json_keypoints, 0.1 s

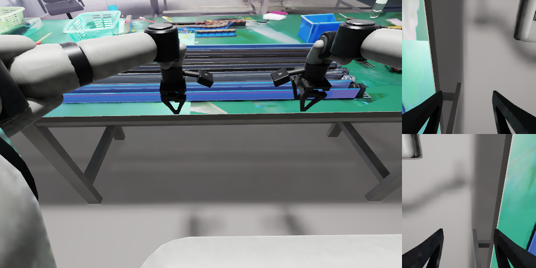R 560 -241 92, 4 -1 -100, 100 1 4, 53. L 554 140 95, 5 0 -100, -100 -3 -5, 52. Base. Camera 65 61 463, 70 1 -71, -1 -100 -2
{"right": {"points": [555.9, -239.8, 211.6, 523.9, -241.4, 90.4, 596.5, -240.9, 93.0]}, "left": {"points": [548.7, 139.4, 214.7, 518.0, 138.5, 93.2, 590.1, 141.0, 96.4]}, "base": [0.0, 0.0, 0.000]}

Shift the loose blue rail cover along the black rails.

{"right": {"points": [579.5, -246.3, 220.0, 551.8, -247.3, 98.6, 618.0, -246.4, 101.6]}, "left": {"points": [569.4, 134.2, 221.6, 542.8, 132.5, 100.0, 608.7, 135.1, 103.5]}}
